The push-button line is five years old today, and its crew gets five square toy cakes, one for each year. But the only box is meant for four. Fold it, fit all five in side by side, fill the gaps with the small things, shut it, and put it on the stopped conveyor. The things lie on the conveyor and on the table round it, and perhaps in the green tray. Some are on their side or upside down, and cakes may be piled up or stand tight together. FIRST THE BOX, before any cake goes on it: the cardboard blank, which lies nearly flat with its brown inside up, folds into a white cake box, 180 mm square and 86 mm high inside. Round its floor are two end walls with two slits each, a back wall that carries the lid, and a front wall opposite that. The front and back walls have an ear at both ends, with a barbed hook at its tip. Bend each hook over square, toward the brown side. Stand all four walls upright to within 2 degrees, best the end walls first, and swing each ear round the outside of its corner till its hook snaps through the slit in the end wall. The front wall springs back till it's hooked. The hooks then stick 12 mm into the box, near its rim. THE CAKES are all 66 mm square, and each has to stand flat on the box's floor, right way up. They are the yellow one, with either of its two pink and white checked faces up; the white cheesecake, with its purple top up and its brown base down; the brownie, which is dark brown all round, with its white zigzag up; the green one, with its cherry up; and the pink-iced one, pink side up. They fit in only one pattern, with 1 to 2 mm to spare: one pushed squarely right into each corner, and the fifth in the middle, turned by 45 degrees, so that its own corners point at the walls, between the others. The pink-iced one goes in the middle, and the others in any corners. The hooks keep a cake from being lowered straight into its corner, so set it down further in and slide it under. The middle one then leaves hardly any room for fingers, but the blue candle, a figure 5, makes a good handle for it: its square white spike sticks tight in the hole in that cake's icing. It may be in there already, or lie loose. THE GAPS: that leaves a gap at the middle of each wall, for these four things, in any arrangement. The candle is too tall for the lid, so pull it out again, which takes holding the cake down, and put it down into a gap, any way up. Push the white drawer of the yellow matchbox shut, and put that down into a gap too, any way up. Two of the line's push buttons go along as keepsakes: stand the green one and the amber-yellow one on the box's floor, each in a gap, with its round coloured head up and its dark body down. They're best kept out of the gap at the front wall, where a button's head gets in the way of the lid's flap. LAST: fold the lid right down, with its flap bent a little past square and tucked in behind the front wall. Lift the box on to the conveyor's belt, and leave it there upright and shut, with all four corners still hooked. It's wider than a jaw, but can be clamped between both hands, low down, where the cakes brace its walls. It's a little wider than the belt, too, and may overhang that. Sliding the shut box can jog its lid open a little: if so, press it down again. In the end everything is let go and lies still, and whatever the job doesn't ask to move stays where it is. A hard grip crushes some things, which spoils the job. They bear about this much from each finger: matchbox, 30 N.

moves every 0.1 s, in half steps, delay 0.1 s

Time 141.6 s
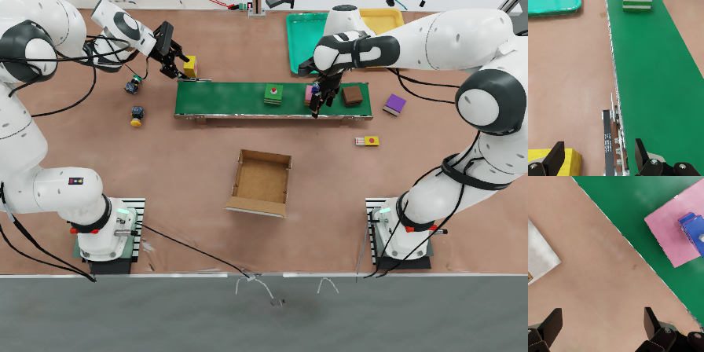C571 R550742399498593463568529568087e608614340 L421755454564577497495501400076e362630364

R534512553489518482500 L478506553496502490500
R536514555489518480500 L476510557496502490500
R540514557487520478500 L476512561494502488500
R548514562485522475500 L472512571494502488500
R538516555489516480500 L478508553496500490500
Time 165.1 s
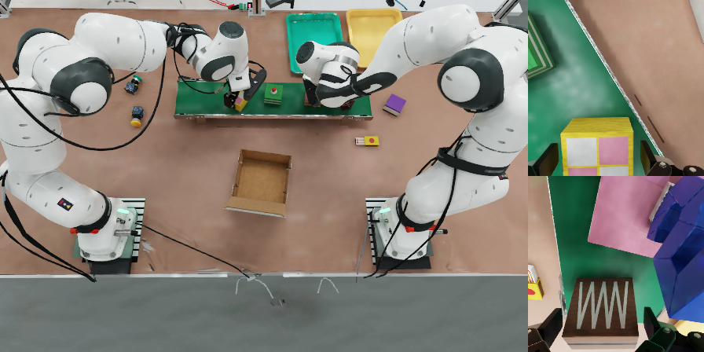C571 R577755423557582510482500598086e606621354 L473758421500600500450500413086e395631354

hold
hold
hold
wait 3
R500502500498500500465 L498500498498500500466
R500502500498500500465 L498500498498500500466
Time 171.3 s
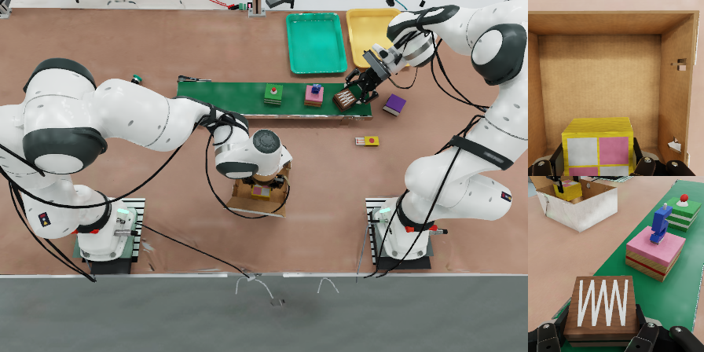C571 R577758423430557458449501586067e637632369 L497763332498600497599502487067e406623324

Re512500498 L504502504506500494490
R504498498 L504500504506500494490
R506502494 L502502502506500496490
R504504492
R502504492
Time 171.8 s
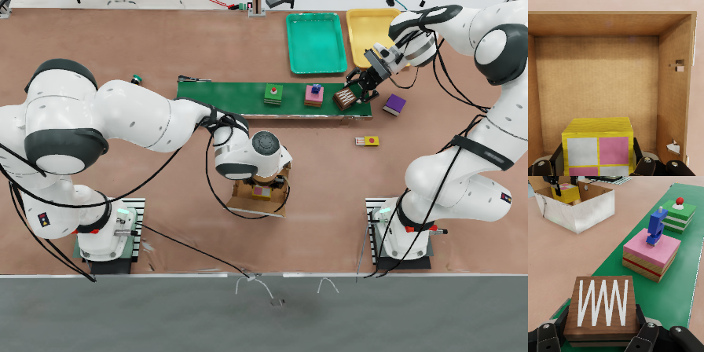C571 R577757424428556459450500587067e638632369 L498764333499600499599501487067e407623324

R502504492
R504504492 L498496502
R504502494 L498496504
R502502496 L498494504
L498494502
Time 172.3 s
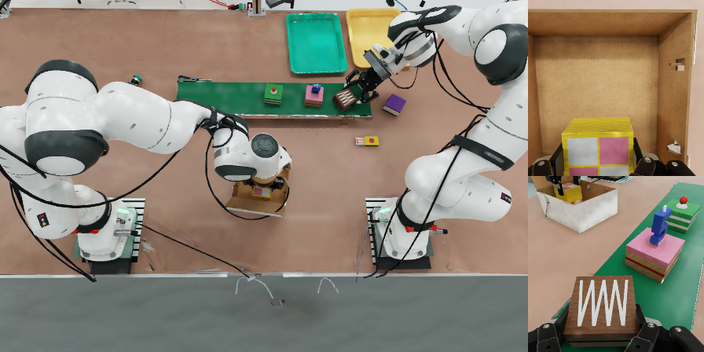C571 R577758423429557458449500586067e639632369 L498764333499600500599501487067e407623323

L498494500
L498494500
L498494500
L498494500
L498510500
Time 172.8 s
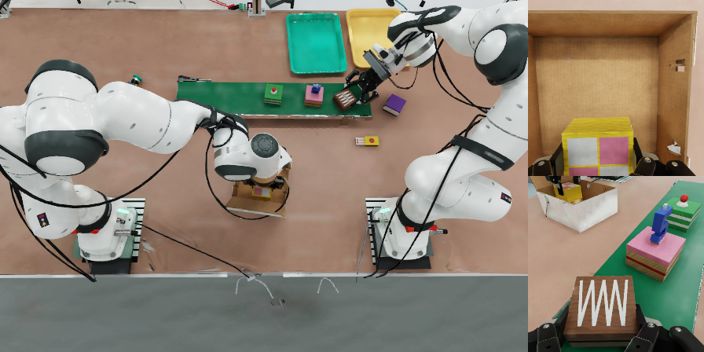C571 R577758423430557458449501586067e638632369 L498764333500600500599500487067e407623323

L496526500
L496542498
L498552498
L504548498
L508550498
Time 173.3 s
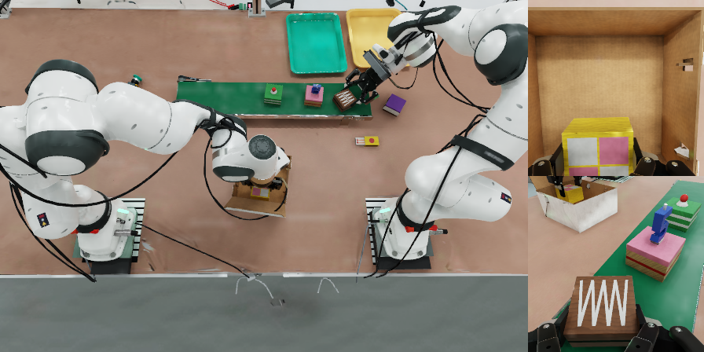C571 R577758423430557458449501586067e638632369 L496767333500600501599500487067e408624323

L510548496
L510546496
L510544496
L510540494
L510536490
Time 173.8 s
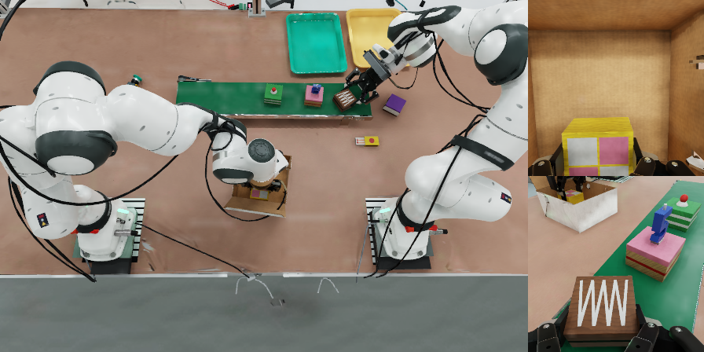C571 R577758423430557458449501586067e639632369 L496771332500600500599500487067e410625324

L510530486
L511528484
L510524488
L508524492
L508522496
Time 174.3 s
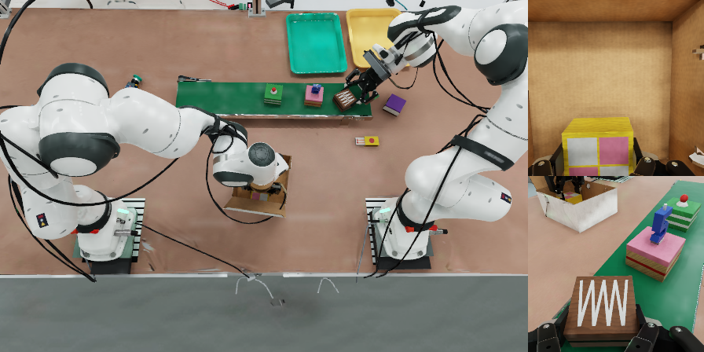C571 R577758423430557458449501586067e638632369 L496772330500600500599500487067e411627324

L508522498
L508522498
L508522498
L508522498
L508516498
L510508500
L508502500
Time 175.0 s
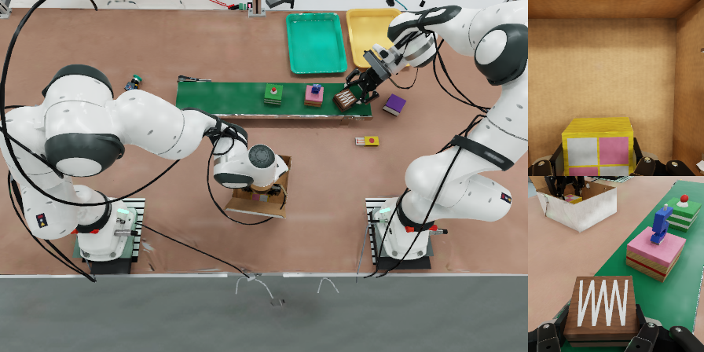C571 R577758423430557458449501586067e638632369 L496776330499600500599501487067e412628324

L506496502
hold
hold
L496498500
L496500500
